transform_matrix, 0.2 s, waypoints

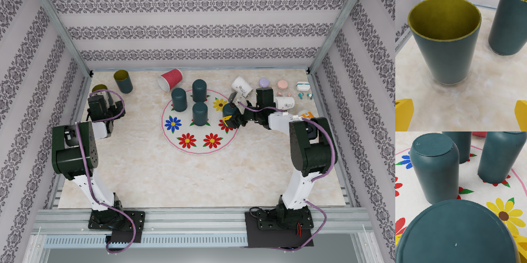R 418 -122 96, 41 76 -51, 89 -45 5, 67. L 464 404 79, 81 22 -55, 28 -96 3, 87. Camera -162 -1 955, 50 1 -87, 0 -100 -1
right matrix: 0.194 0.892 0.408 0.418 0.475 -0.450 0.756 -0.122 0.858 0.047 -0.511 0.096; gripper: 0.067
left matrix: 0.520 0.278 0.808 0.464 0.175 -0.960 0.218 0.404 0.836 0.028 -0.548 0.079; gripper: 0.087

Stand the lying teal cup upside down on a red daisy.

right matrix: 0.199 0.887 0.417 0.425 0.379 -0.462 0.802 -0.116 0.904 -0.001 -0.428 0.079; gripper: 0.060
left matrix: 0.374 0.326 0.868 0.479 0.130 -0.945 0.299 0.422 0.918 0.001 -0.396 0.100; gripper: 0.086
